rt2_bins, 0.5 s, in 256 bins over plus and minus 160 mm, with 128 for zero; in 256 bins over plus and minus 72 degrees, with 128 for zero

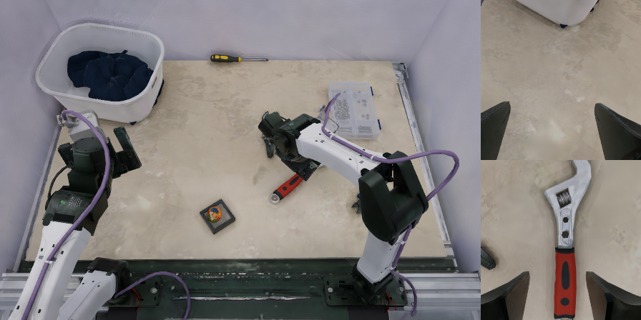R 321 -159 84, 40 -42 -82, -74 -68 -1, 60. L 270 312 217, 86 21 -47, 29 -95 10, 88. Camera -162 15 962, 49 -1 -87, -1 -100 1

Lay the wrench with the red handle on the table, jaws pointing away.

0 128 129 128 129 127 128 83 128 128 128 128 128 128 0
